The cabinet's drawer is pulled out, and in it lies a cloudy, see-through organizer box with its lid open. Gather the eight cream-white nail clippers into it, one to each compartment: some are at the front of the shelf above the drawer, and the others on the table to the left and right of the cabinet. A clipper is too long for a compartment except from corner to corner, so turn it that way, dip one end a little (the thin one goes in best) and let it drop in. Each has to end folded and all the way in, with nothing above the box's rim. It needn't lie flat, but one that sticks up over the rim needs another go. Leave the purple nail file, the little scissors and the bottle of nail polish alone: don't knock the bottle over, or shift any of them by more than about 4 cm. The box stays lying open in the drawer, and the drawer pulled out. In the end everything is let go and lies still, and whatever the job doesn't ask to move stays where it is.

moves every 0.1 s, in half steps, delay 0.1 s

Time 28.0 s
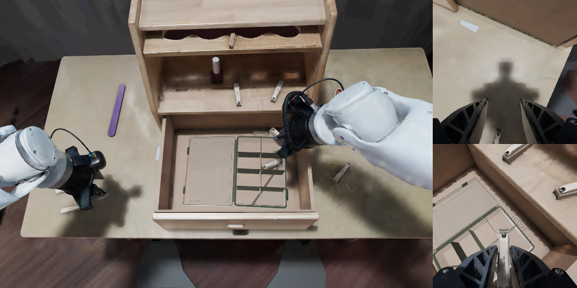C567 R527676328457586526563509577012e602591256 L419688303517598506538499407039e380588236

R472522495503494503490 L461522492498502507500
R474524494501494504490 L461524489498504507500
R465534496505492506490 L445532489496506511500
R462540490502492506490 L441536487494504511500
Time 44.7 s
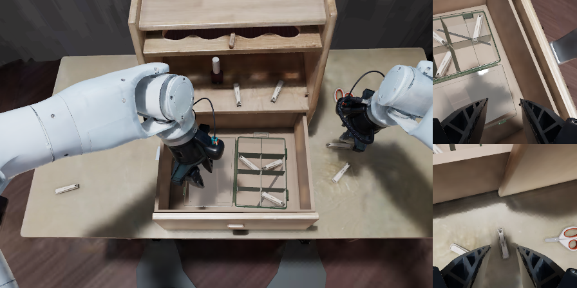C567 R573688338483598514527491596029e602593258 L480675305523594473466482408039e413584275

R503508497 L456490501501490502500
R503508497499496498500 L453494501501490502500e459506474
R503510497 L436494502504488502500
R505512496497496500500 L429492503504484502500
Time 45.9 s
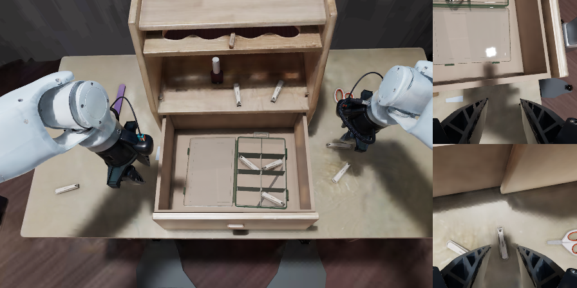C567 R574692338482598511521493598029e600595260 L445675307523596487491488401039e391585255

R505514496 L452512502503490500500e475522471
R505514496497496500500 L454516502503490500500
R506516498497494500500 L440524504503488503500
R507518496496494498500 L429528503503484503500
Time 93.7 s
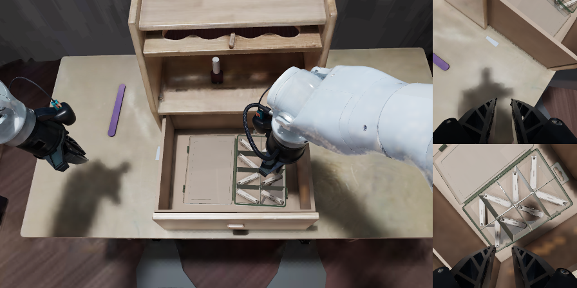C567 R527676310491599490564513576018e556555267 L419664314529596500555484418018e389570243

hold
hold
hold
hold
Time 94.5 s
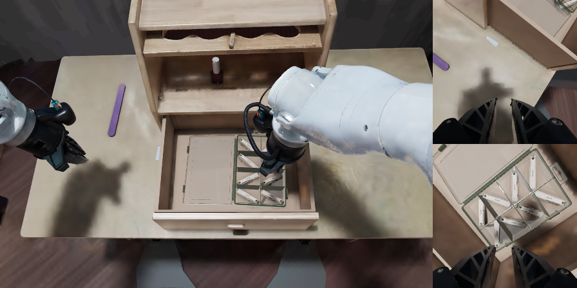C567 R527676310491599491564513576018e556555266 L419664314529596500555484418018e389570243

hold
hold
hold
hold
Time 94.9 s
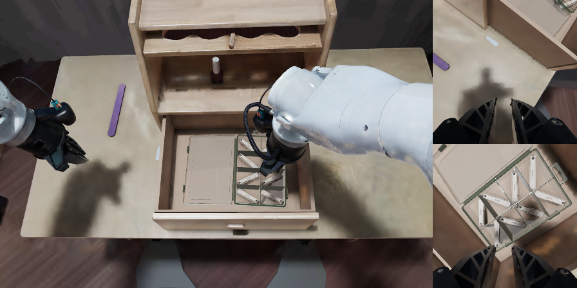C567 R527676310491599491564513576018e556555266 L419664314529596500555484418018e389570243

done
